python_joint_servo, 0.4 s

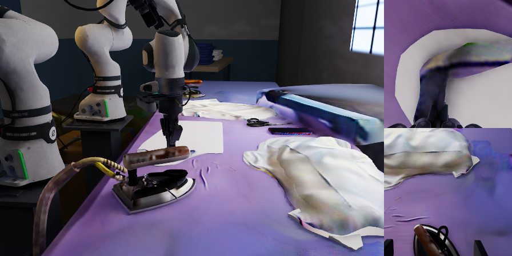R joints -2 -63 -9 -162 -7 128 -7, 352 -366 396, 48 -2 -87, 2 -100 3, 89. L joints -35 24 -15 -131 14 153 89, 336 -103 35, 0 0 -100, -50 87 0, 9. Camera 491 -1085 390, -9 96 -28, 100 9 0
right.servo_j([-0.038, -1.105, -0.155, -2.832, -0.120, 2.228, -0.123])
right.gripper.move(0.089)
left.servo_j([-0.605, 0.414, -0.256, -2.286, 0.243, 2.676, 1.554])
left.gripper.move(0.009)

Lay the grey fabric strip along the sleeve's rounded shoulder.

left.servo_j([-0.620, 0.443, -0.252, -2.253, 0.250, 2.671, 1.540])
left.gripper.move(0.000)
